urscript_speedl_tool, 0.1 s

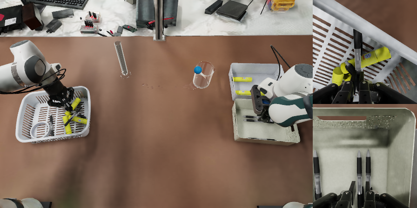R 469 889 413, 0 100 0, 10 0 100, 20. L -435 886 472, 22 94 -25, 76 0 66, 9. Camera 937, -2 88 48, 100 2 0

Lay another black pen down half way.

speedl(in_tool([0.105, -0.029, -0.219, 0.01, 0.01, -0.15]), a=5) # right
rq_move(198) # right
speedl(in_tool([-0.034, -0.029, -0.080, 0.02, 0.00, 0.05]), a=5) # left
rq_move(254) # left
